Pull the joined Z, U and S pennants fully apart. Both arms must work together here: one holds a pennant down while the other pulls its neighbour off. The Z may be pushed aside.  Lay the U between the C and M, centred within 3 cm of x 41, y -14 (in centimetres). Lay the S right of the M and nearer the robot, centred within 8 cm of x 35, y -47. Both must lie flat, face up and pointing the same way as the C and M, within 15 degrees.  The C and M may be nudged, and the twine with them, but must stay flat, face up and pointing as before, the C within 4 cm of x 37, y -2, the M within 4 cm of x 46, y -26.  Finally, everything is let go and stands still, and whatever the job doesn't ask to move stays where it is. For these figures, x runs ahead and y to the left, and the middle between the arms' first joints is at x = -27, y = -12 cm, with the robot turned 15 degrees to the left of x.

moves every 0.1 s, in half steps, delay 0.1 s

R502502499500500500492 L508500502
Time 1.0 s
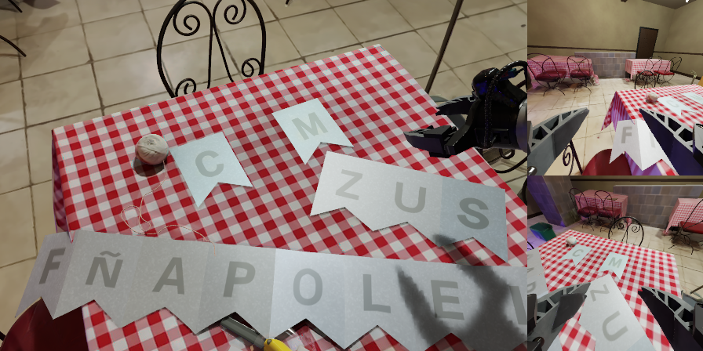C554 R564639376443558558573502568079e620628267 L398638311489526596599497512079e452665201

R505504497500500500492 L515500506500504500500
R508508494500500500495 L533500510498508501500
R511512490e513488482 L548502514495510503500
R515518487e514486475 L571502522495516503500
R523526483 L584502527495518503500
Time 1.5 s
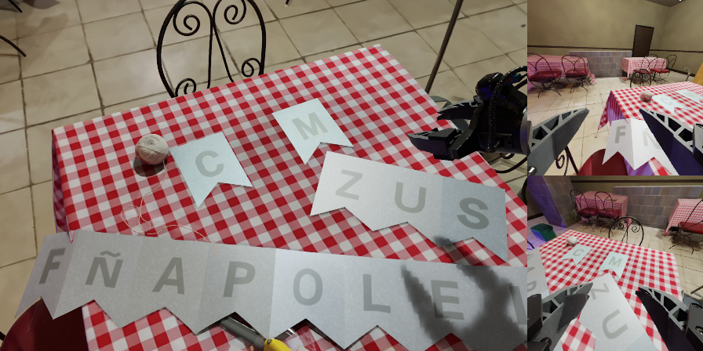C554 R566641375443558558573503568072e621627265 L405638313494527596600498507079e452664200

R526530480 L602506531493522504500
R528532478498502500500 L615510534490526506500
R530534477495504497500 L623516536490528506460
R531532475493506496500e510490469 L626518539492528506460
R531532475491508496500e511486472 L626526539492528506460
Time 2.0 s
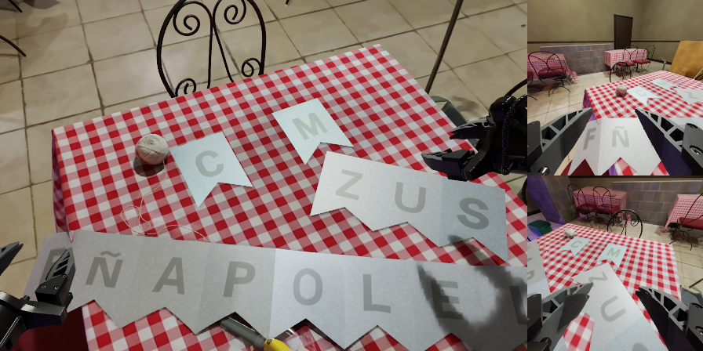C554 R573648370445560558574503567072e622628258 L432641321512535593599502487056e450664201

R531536475489508493500 L627530537492528506460
R529534474485512492500 L627536537491528504466
R530532477484514490500 L629540538491528504484
R528528478484514490500e509482488 L626540539490528506500
R530530477484514490500e511478488 L627540537490528506500
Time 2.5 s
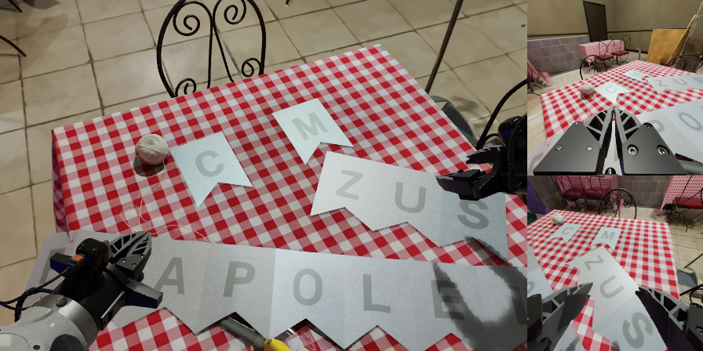C554 R580656364455570556581505559072e624626253 L463649330531542585593505463000e449664209

R531532475482514489500 L626538539490528506500
R529532476482514489500 L627538537491528504500
R526528478484514490500 L626538539493528504500
R531534475481514487500 L627540537492528506500
R532536471481514487500e520428503 L627540537490528506500
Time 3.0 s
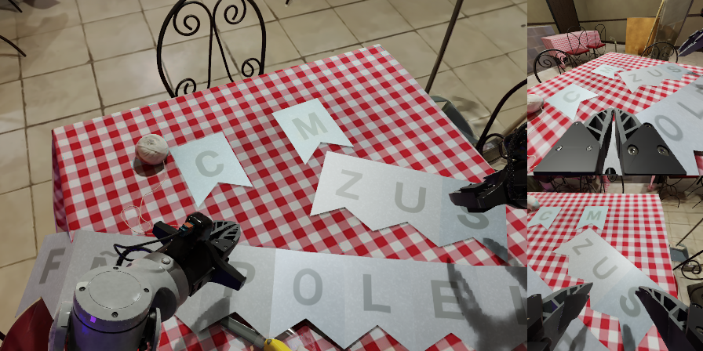C554 R587662359467579551588506547072e627619252 L491658339547549574583505444000e450664222

R531536473481514487500 L625538537490528506500
R531538473481514487500 L624540539492528506500
R531534475480512489500 L625540537492528506500
R533534475480514489500 L623542536490526508500
R535534476482514487500 L619540537490526508500
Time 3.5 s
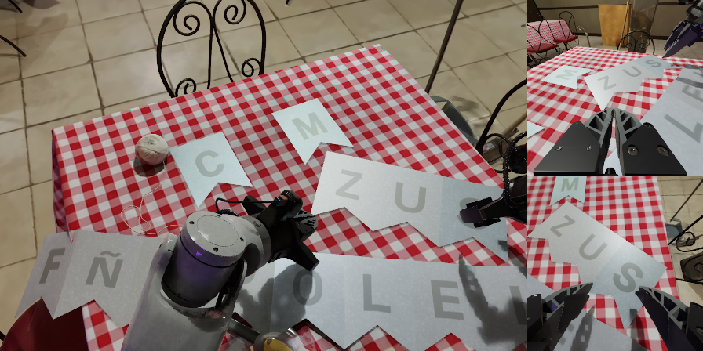C554 R595671353482590539594505533072e630604254 L525669349561557555565503424000e459658243

R529530476484512490500 L603534532492524506500
R526526480485512492500 L590532528492520506500
R520522484487508493500 L573528522493516504500
R517518488489506493500 L559522519495514503500
R512512493493504494500 L534516512497508503500
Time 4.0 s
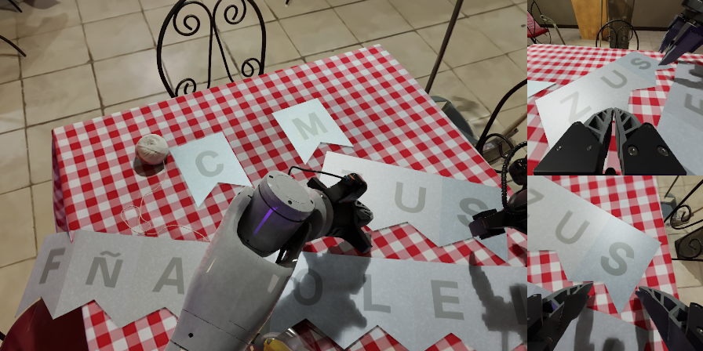C554 R601677348492595529597501523072e631598257 L549676356567563539550500414000e471647259

R507506496 L521510505
R502502499 L512504503
L504502501
hold
hold
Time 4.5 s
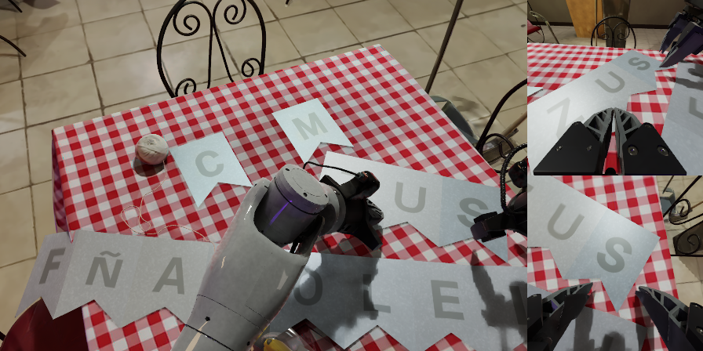C554 R602678347494596527598500522072e630597259 L553678357567564537548500412000e474644262

R502504500
R504506501
R506512501
R506518501
R504520499
R504520499498498500500e499524498
R502516499e499528498
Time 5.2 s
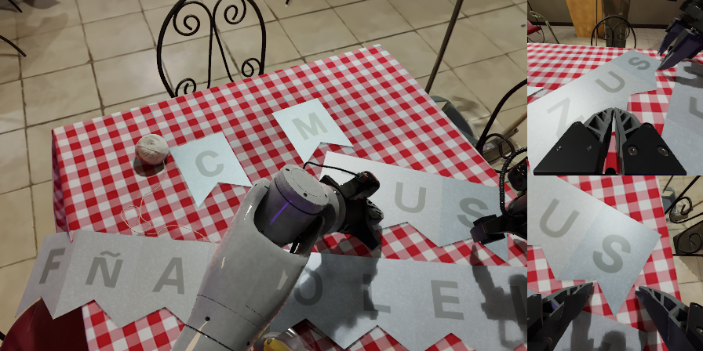C554 R603682347494596526597500522072e630597259 L553678357567564537548500412000e474644262

R497506505
R499504506
R501506502
R500504502
R500506500
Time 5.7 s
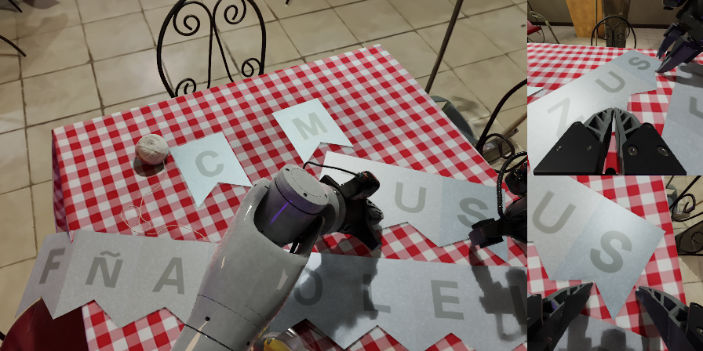C554 R603684348494596526597500523071e630600259 L553678357567564537548500412000e474644262

R500508498500500500495e499512496
R500508498500500500495e499512496
R501506496500500502490
R501506494498500501490
R501508494498502501490
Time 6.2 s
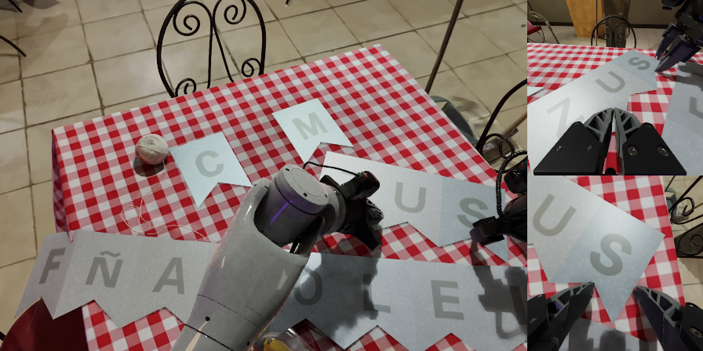C554 R603684349494596528597500523062e630602259 L553678357567564537548500412000e474644262

R498508493498500501490
R496506491498500501490
R496506491498500501491
R496508491498500501495
R496508491498500501495
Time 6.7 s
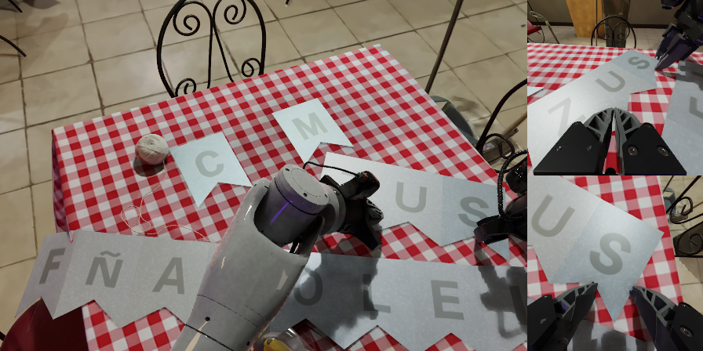C554 R604684349494596528597500522054e630602259 L553678357567564537548500412000e474644262

R496506491498500501495
R496506491498500501505
R496508491
R496508491
R498506491
R496506491
R496508491
R496504493 L500500500500502500505
R497500495 L500500502
R493498496498496500500 L500502502
R490494500498494500500 L501502502
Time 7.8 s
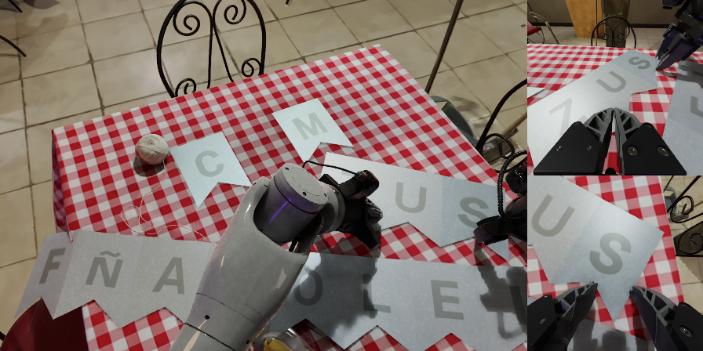C554 R603684348494596527597500522054e630602259 L553678358567564537548501412000e474643263

R484496500500488500500 L501506504
R479498501500482500500 L501508506e489490510
R477500501500482500500 L499512506e487490509
R477500503500484500500 L495518505
R485500501500490500500 L498516501
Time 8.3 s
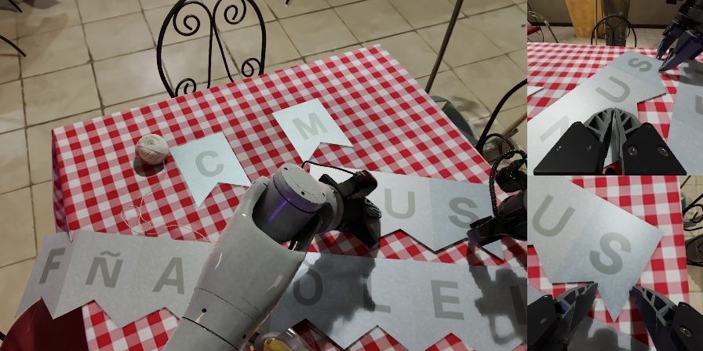C554 R599683348491596526594500534054e630600261 L553680359568564537548500412000e473642264

R492500500500494500500 L500514502
R496502499 L500510500
R496502501 L502508499
L502508499
L500508498e490494506
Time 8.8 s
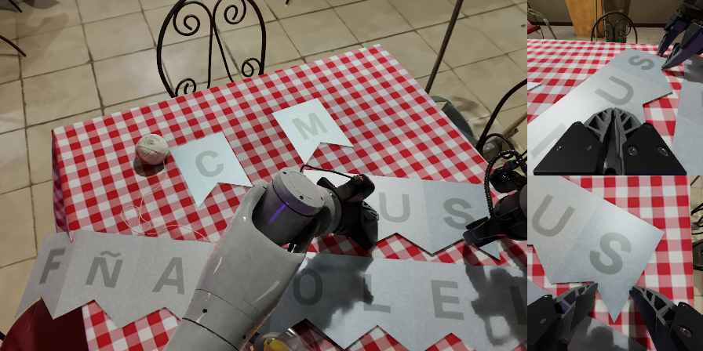C554 R598683349490596525593500537054e630599262 L552683359567564537548501412000e473642264

L500508498e488494507
L496510501
L496510501
L496510501
L496510499
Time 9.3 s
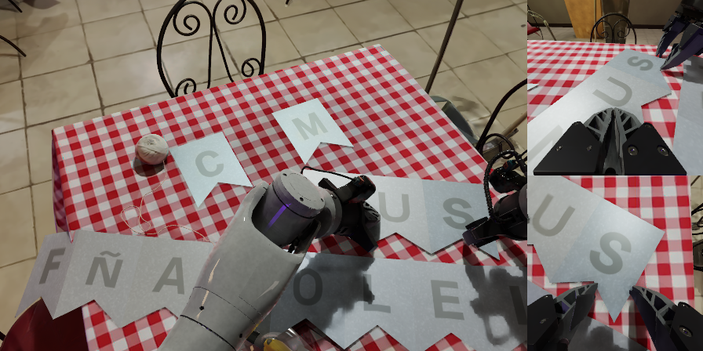C554 R598683349490596525593500537054e630599262 L553683359568563537547501412000e471641265

L496510499
L496510499
L496510499
L496508499
R502500500 L496508499
L496508499
R508500502500496500500 L496508499
R512500503500494500500 L496508499
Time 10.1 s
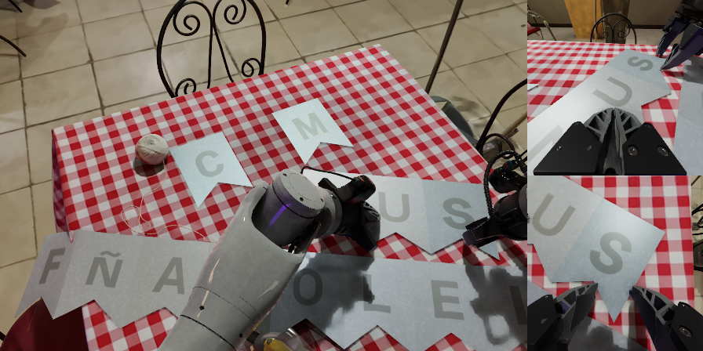C554 R598683349489596525592500538054e630600262 L553683359568563537547501412000e471641265

R517500506500494500500 L496508499e490494506
R521500507500494500500e500512498 L496508499e488492507
R523500508500494500505e499514498 L494508499
R520498509502496500500 L496508499
R522498510502496499500 L496508499
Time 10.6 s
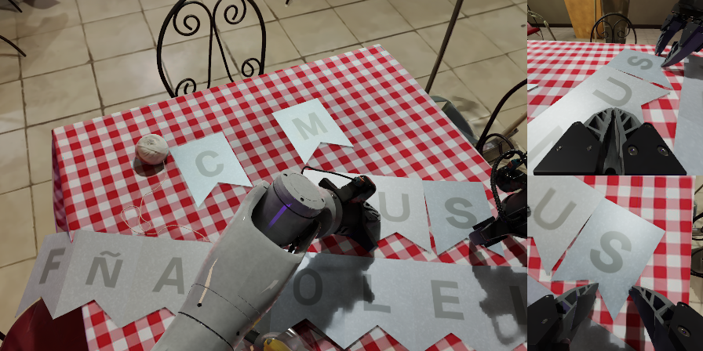C554 R600683350487596524589501545052e630600262 L553683359568563537547501412000e470640266

R521496507500496500500 L496508499
R516492504 L496506499
R511486507500498498500 L496506499
R506482516500494498500 L496506499
R508480527500492500500 L496504499
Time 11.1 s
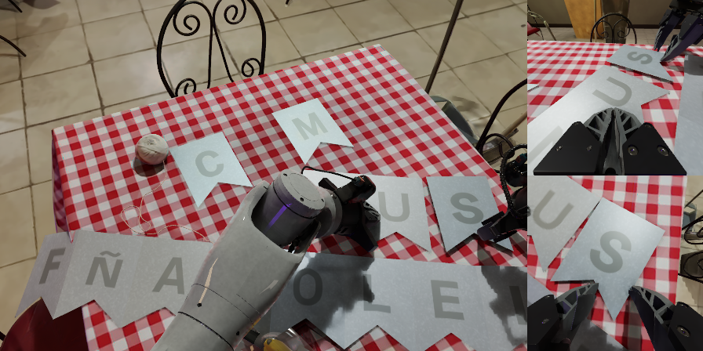C554 R603682351486596524588501548052e630600263 L553683359568563537547501412000e470640266

R509486548500486500500 L496492499e484490508
R510494560500482498500e483492560 L496480499e481488510
R512500575500476498500e472484582 L487470501
R512496592500472498500 L484462504
R516502593499472496500 L470468505
